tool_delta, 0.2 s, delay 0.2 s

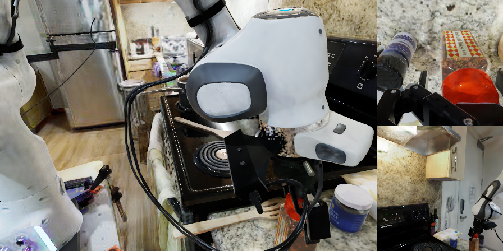R 180 343 287, 21 98 -1, 3 0 100, 88. Camera 394, -3 45 89, 100 6 0

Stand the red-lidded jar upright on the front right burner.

R501501499499501500456
